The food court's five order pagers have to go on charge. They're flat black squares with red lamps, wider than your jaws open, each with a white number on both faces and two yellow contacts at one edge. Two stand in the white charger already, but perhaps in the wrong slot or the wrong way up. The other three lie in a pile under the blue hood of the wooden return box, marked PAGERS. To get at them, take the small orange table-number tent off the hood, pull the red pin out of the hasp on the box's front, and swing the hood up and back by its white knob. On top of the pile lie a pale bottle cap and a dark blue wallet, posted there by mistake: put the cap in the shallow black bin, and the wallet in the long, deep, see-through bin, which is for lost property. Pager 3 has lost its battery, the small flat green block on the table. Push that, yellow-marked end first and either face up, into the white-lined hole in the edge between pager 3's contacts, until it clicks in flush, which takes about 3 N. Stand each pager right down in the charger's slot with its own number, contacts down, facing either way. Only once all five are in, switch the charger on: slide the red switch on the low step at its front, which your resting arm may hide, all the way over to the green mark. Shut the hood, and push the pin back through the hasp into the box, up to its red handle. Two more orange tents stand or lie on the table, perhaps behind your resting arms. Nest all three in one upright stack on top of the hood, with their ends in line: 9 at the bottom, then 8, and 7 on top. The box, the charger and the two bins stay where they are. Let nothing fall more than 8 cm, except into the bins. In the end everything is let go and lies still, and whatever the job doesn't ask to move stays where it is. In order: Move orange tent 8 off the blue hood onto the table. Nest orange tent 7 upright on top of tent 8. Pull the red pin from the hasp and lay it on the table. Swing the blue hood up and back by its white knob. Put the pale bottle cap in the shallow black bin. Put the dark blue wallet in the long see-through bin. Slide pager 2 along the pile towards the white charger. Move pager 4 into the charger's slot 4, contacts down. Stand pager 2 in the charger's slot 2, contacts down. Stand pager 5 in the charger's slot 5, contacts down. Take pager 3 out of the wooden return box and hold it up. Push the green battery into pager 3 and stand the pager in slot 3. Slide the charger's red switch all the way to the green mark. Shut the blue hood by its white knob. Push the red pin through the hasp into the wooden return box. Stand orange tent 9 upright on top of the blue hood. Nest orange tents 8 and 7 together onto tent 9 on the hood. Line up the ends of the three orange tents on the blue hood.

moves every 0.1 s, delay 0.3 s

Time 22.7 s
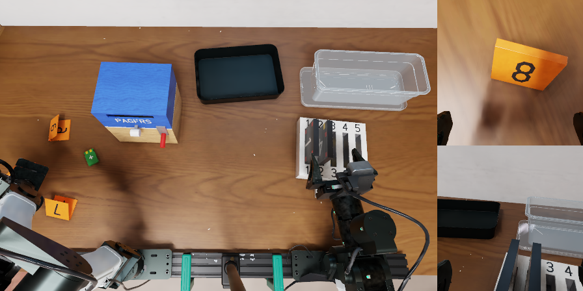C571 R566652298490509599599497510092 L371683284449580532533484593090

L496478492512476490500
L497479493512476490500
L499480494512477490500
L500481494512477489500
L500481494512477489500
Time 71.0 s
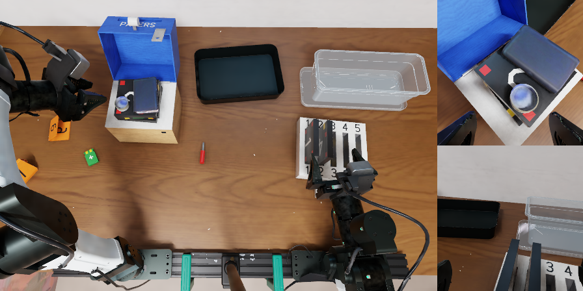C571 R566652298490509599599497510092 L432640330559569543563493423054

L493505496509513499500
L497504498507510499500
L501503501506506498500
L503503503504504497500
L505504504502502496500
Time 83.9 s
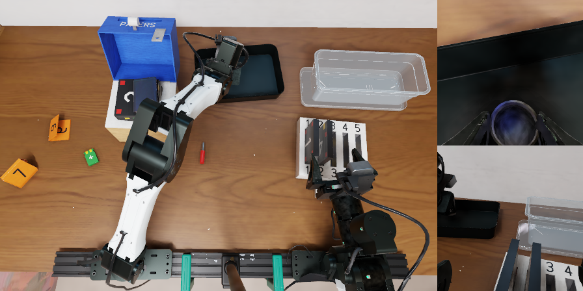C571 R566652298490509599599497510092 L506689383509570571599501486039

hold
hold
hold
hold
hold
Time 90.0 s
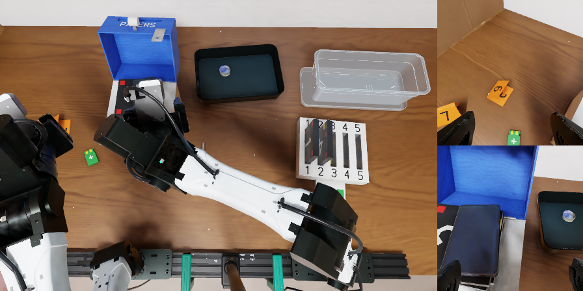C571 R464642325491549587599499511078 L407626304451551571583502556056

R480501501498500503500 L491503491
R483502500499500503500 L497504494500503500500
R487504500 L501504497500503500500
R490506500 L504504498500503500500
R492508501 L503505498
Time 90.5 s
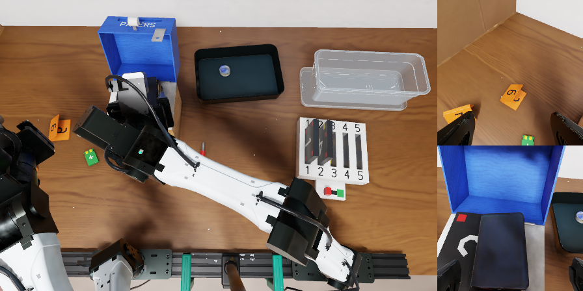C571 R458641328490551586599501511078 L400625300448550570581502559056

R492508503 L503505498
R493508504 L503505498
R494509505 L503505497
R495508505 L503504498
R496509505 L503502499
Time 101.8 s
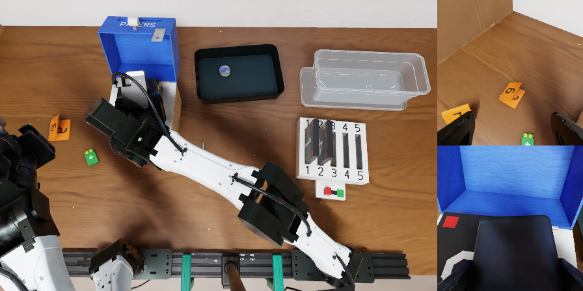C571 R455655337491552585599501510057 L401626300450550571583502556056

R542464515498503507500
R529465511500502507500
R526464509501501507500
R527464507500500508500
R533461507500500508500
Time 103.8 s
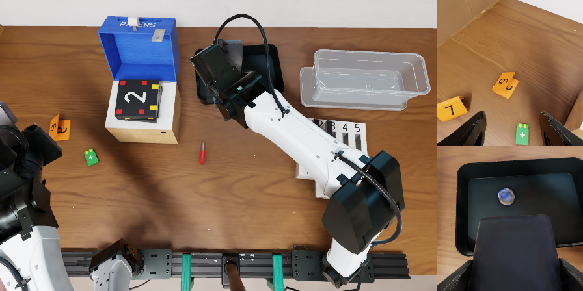C571 R511654347503575566600499498057 L405632304459559569586501551037

R532475510502499506500 L521498523494514496492
R524472511504500506500 L516497517497511498492
R523472511504499505500 L517496518497511498492
R525473510504499505500 L519496520496512497492
R531474511503499505500 L522499524494514496492
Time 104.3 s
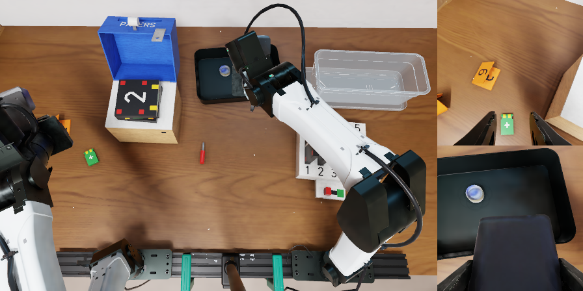C571 R526656350504579561600500494057 L410636310471568567592500540022

R524472511505500505500 L517497518497511497493
R523472511505499504500 L518496517497512497494
R525473511504499504500 L520496519496513496495
R532474513503499504500 L523499524495515496495
R524471514506500504500 L518498518497512497500
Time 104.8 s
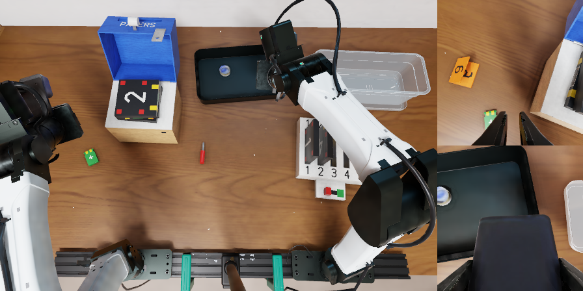C571 R539657353505583556600500491057 L416640316483575564596497529006

R522470516506499504500 L518498518497512497500
R523471518506498504500 L520497520496513496500
R530472521505499504500 L523499524495515495500
R522469523508499503500 L518498518497512496500
R522474524507499502500 L516496516499510497500
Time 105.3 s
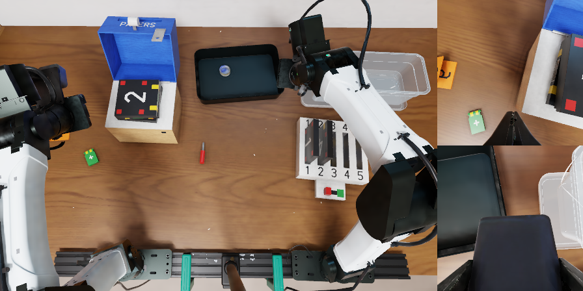C571 R552660352505587548599500489057 L422643323496582558598493517000

R524480523504498502500 L516494514499510497500
R531482525503499502500 L518496516498510496500
R525480524505499502500 L514496513499509497500
R524479524506499502500 L510494509500506498500
R526479525505499502500 L507491506502505499500
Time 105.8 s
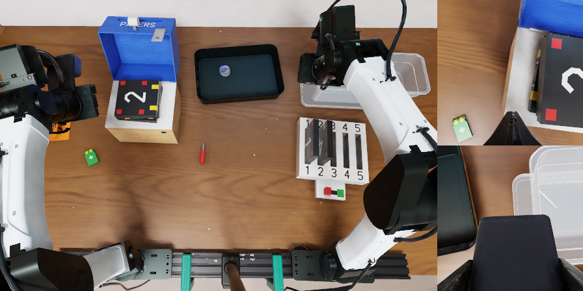C571 R569659355507590543599500485057 L427646329507586551599488506000

R533480527505499502500 L507491505502504500500
R526480524506499501500 L506492505502504500500
R526482523506499501500 L506492505502503500500
R528483525505499501500 L504493503502503500500
R531484526505499501500 L503497502
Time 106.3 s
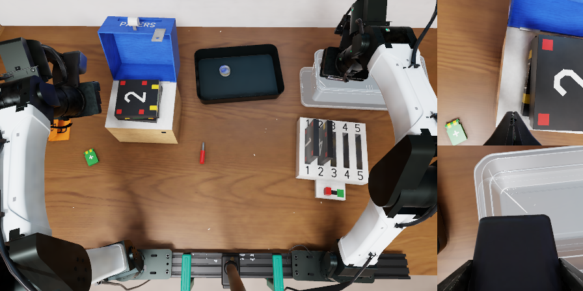C571 R581661358507592539598500482057 L428646330509586550599487504000

R525497524506499500500 L502499501
R513506521507498500500 L501499500
R502503519508497500500
R498510512505498501500
R498512511504498501500
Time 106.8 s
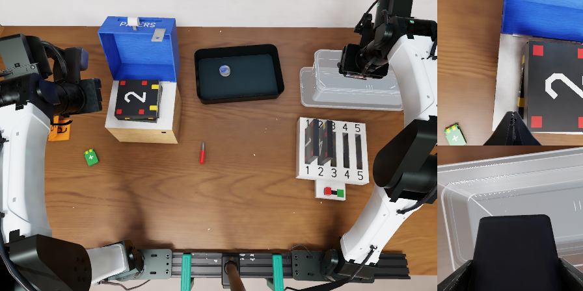C571 R592664362507593537598500482057 L430644331510585551599487501000

R498512511504499501500
R498510511504499501500
R498505511505499501500
R499502511505499500500
R499500511505499500500
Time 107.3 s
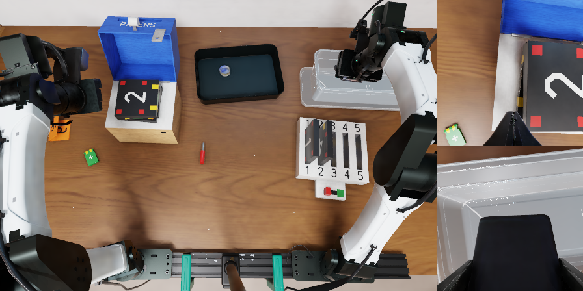C571 R592671362506593537598500482057 L430644331510585551599487501000

R499499512505499500500
R499500512505499500500
R499501512505499500500
R499501512505499501500
R499498512505499501500
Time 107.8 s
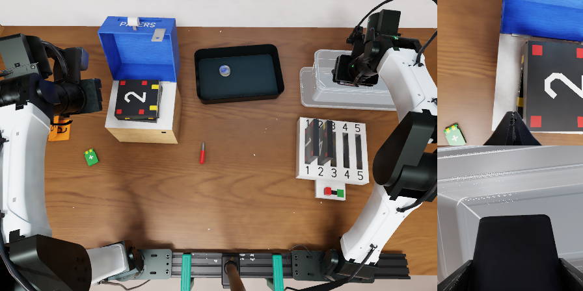C571 R592675362506593537598500482057 L430644331510585551599487501000

R498495512505499500500
R499493512505499500500
R499492512505499500500
R499492512505499500500
R499492512505499500500
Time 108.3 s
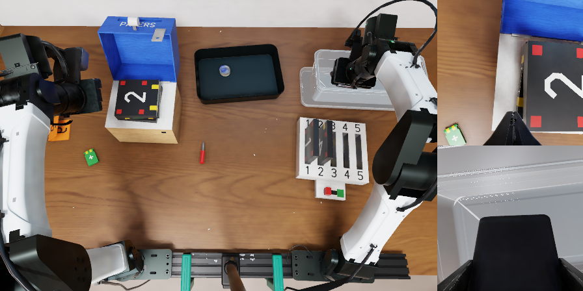C571 R591677362506593537598501483057 L430644331510585551599487501000

R499492510504499500500
R499493509503499501500
R499493508503500501500
R499492508503500500500
R500491506
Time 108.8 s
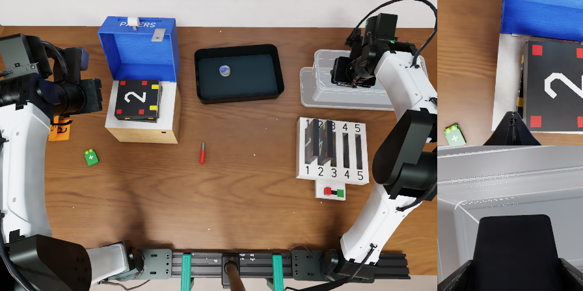C571 R591677363505592538599501483057 L430644331510585551599487501000

R500493504
R500496502
R500498501
R500498501
hold
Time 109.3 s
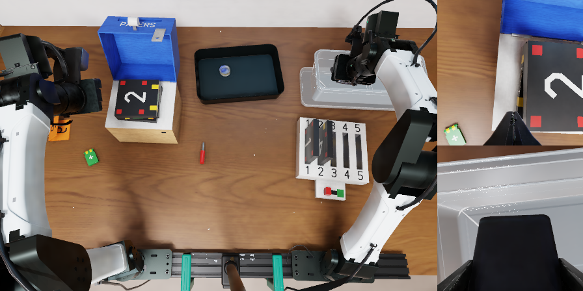C571 R591676364505591540599501483057 L430644331510585551599487501000

hold
R500499500500500500526 L501511506
R500499500500500500526 L502522512499499500500
R500500500500500500514 L503532516
L504543513495498499500
R500494498 L503541509495497499500
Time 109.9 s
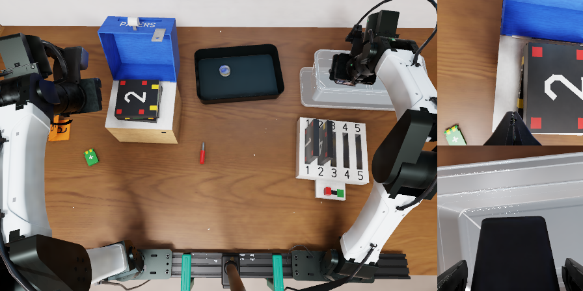C571 R591675365506591541599501483082 L429644334510583554599488500000

R500487498 L502535505495497499500
R500472499 L501525500496498500500
R500460500 L500519498496498500500
R500458501 L500516496496498500500
R496462490501500500495 L500515497497498500500
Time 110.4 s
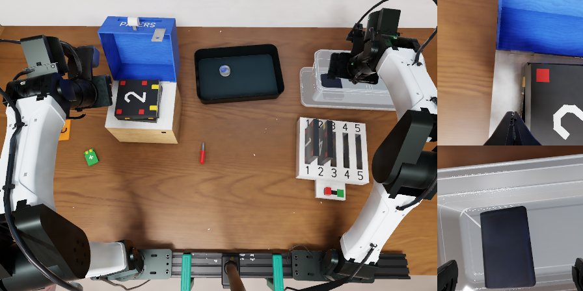C571 R591673364505592539599501483083 L431653340510584554599488500000

R492466478499500500495 L500515496497498500500
R493471480499500500492 L501515496496499500500
R491473474501500500492 L501512496497499500500
R487481466500500500492 L500507498
R483490455497500500492 L500503499
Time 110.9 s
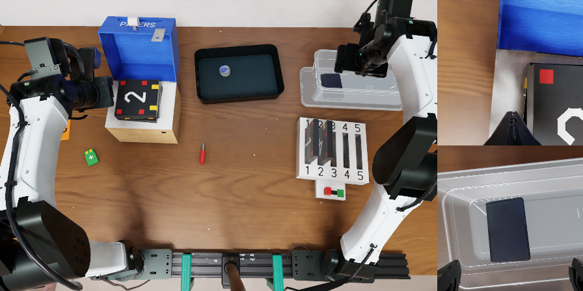C571 R591662360505593536599501483075 L431656339510585552599488501000

R482495452495499500492
R482498452495499500492
R484500451494500500492
R488499464496501500492
R489500463496501500492
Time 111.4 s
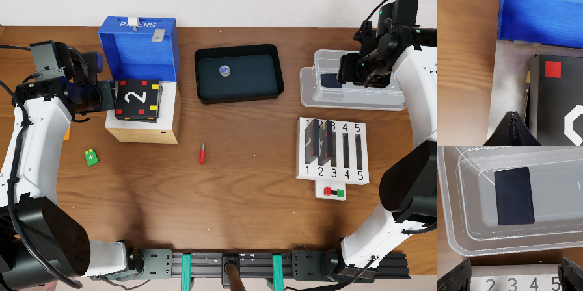C571 R585658347503594533599502485060 L431657339509585551599488502000

R487502457495500500492
R485503450493500500492
R484500449494500500492
R485501449494500500492
R486503449494500500492
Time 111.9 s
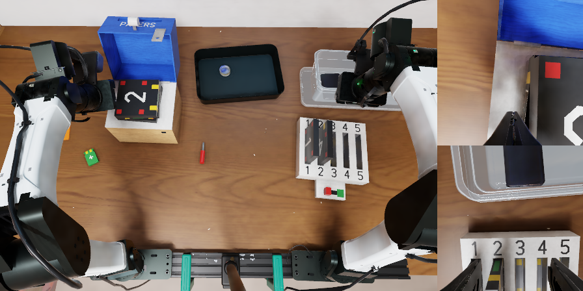C571 R580659333502596527599502486045 L431657339509585551599488502000

R491503463495501500492
R492504467495501499492
R492506468495501499495
R492507465495500499500
R495504471496501499500
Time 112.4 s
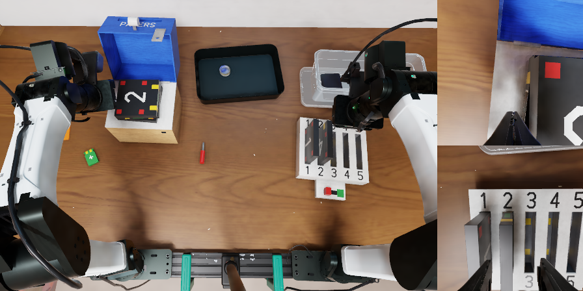C571 R575658319500597523599503487030 L431657339509585551599488502000

R497506477497501499500
R498509482497501499500
R499511485497501499500
R499510489
R499509491
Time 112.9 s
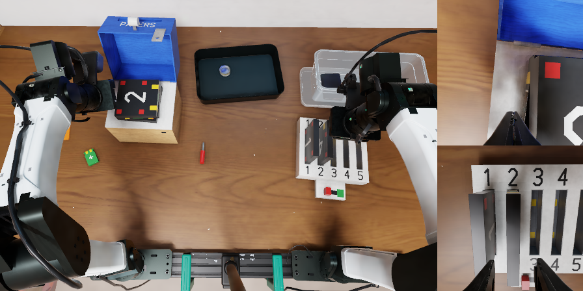C571 R573659312500598519599503487028 L431657339509585551599488502000

R500510490
R500511490
R500512490
R500511490
R500512490
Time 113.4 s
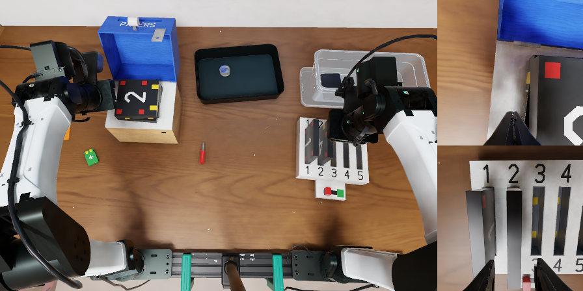C571 R573661312500598519599503487028 L431657339509585551599488502000

R500512490
R500512490497500499500
R500510490497500499500
R500509489497500499500
R500509490497500499500
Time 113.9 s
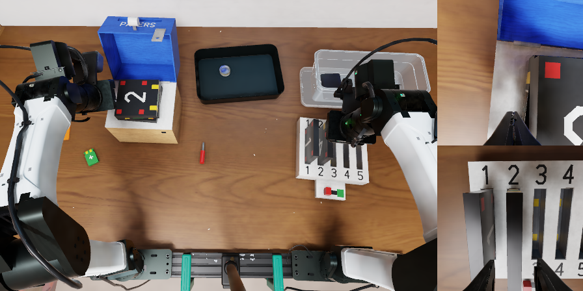C571 R573662312500598520599503487028 L431657339509585551599488502000

R500509490497500499500
R500509490497500499500
R500506491
R500502495
R501499498
R501498499
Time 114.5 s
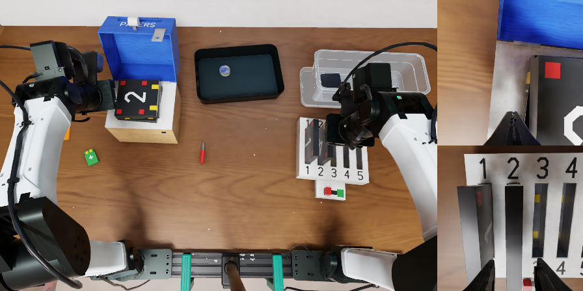C571 R573665310500599517599502487028 L431657339509585551599488502000

R500498499
hold
hold
hold
hold
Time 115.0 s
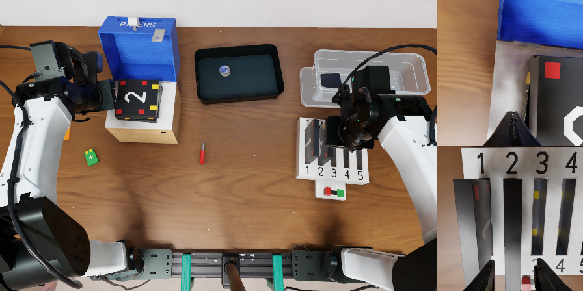C571 R573665310501598517599502487028 L431657339509585551599488502000

L501500500
L502500500500501500500
L506500500500502500500
L509500501500503500500
L514500501500504500500
L518500501500505500500
L521500501500506500500
L522500501499506500500
L519500501500505499500
